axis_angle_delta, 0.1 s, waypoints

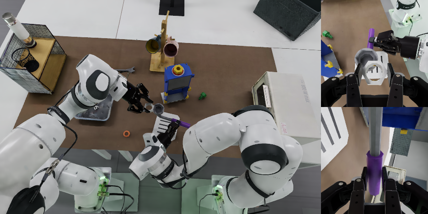R 294 -69 103, 79 -53 -31, 31 -10 95, 26. L 323 78 246, -15 -68 -71, -98 22 0, 47. Camera -40 12 1045, 41 1 -91, 6 -100 1

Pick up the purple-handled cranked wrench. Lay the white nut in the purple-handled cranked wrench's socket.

right position: 0.1 0.0 -0.1; rotation: -0.38 0.81 -0.45 0.7; gripper: 0.0
left position: 0.8 -4.0 -0.4; rotation: 0.05 -0.36 -0.93 3.6; gripper: 0.7
